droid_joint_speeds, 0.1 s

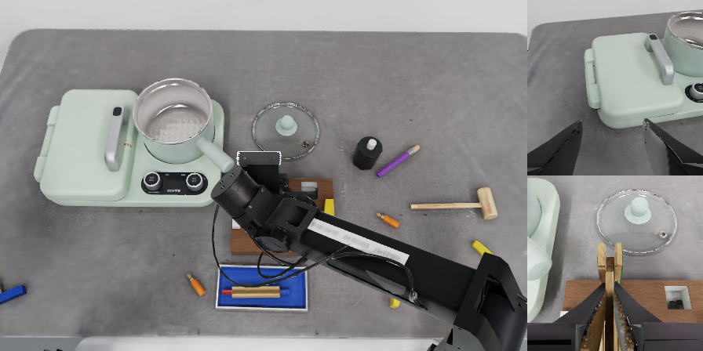R joints 55 101 77 -29 37 42, 346 -8 148, 75 0 -66, 0 -100 0, 5. L joints 67 61 59 -63 61 62, 226 436 241, 86 -14 -50, -16 -99 1, 44. Camera 8 12 849, 44 -2 -90, 1 -100 3

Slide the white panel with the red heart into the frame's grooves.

[-0.01, 0.02, -0.10, 0.13, -0.02, -0.02, 1.00, 0.00, 0.00, 0.00, 0.00, 0.00, 0.00, 0.49]
